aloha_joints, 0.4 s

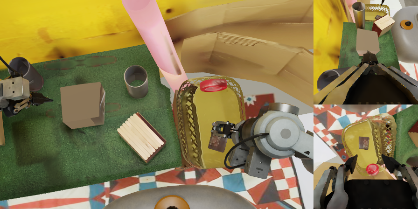R joints -42 32 -18 128 -48 16 -74, 298 -161 49, 16 17 -97, 29 93 21, 68. L joints 122 22 -61 -90 -53 -12 55, 409 276 150, 1 -64 -77, -100 -2 0, 0. Camera 165 37 1111, 21 -2 -98, -10 -100 0
[2.124, 0.388, -1.061, -1.567, -0.927, -0.201, 0.962, 0.00, -0.733, 0.550, -0.315, 2.231, -0.845, 0.272, -1.298, 0.74]

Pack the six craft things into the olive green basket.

[2.124, 0.388, -1.061, -1.567, -0.927, -0.201, 0.962, 0.00, -0.539, 0.753, -0.583, 2.068, -0.847, 0.068, -1.525, 0.73]
